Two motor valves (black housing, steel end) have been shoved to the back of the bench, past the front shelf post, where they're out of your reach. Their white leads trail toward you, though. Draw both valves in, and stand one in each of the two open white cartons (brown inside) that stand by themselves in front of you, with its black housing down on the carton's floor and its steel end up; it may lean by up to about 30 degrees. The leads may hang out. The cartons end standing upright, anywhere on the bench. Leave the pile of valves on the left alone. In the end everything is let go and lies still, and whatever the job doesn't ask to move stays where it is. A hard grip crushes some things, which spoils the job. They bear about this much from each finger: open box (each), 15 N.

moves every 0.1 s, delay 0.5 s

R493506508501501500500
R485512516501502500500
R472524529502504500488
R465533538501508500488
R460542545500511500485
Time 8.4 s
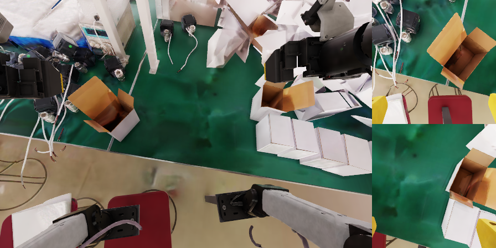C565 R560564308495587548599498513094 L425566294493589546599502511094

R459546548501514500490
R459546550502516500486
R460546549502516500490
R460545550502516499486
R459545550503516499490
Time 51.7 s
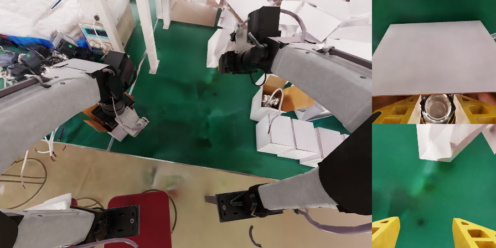C565 R544602352492576564599500513049 L445619306472594519445500417029

L501478499
L506459499
L511443503504501499500
L521439497506500499500
L532440490507500499500
L541452483507499498500
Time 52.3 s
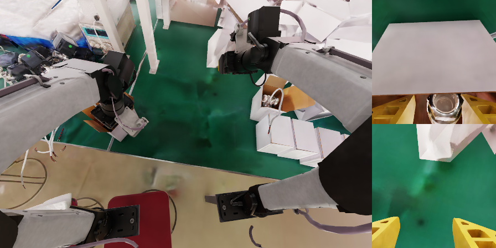C565 R544602352492576564599500513049 L445619305471594517445498416041

L543463481508498498500
L536474482507496498500
L528479486507496498500
L515483493506495498500
L508485497506496498500
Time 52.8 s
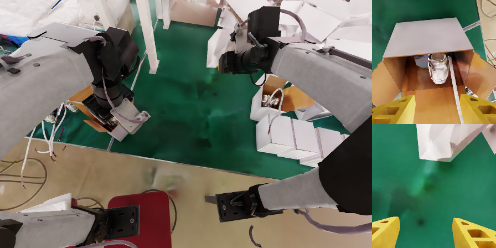C565 R544602352492576564599500513049 L451602301471595514443494418041

L503487499505497499500
L503488499505498499500
L503488499504499499500
L503488499504500499500
L503489499504500499500
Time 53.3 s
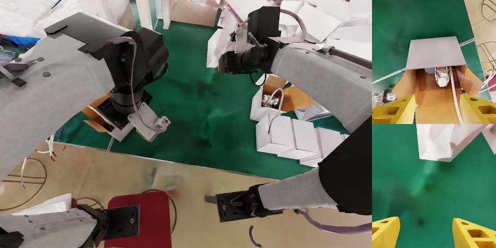C565 R544602352492576564599500513049 L463596295471594516443496418041

L501493499
L500497500
L500500500
hold
hold
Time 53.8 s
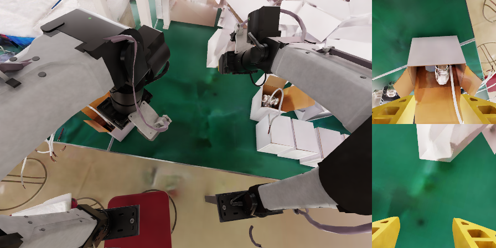C565 R544602352492576564599500513049 L463594295471594518445499417041

hold
hold
hold
hold
hold
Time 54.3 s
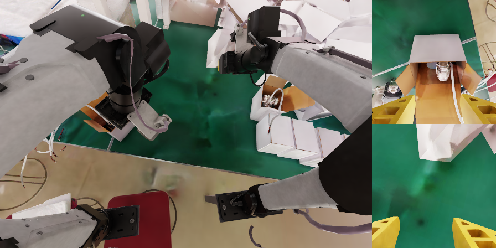C565 R544602352492576564599500513049 L463593295471594520445501417041

hold
hold
hold
hold
hold
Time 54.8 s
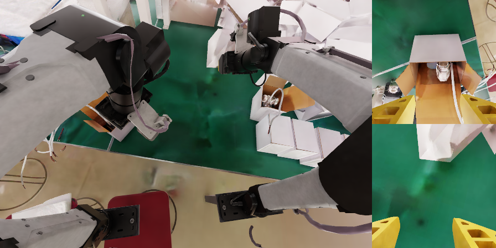C565 R544602352492576564599500513049 L463593295471594520445501417041

done
